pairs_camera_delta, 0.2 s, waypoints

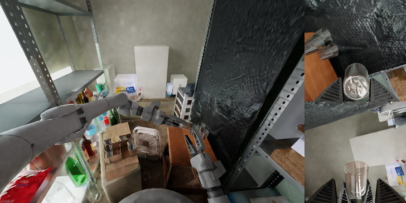R 211 180 618, -17 -73 66, -26 68 69, 71. L 169 131 651, 95 31 7, 23 -53 -81, 47. Base. Camera 621, 0 -86 -50

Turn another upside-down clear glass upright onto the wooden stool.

R: position x=-3 y=-6 z=+8 rotation rx=-0.1 ry=-0.2 rz=-0.1 grip=+2 | L: position x=+0 y=+0 z=+0 grip=-14 | base forward=+0 left=+0 turn_left=+0.0
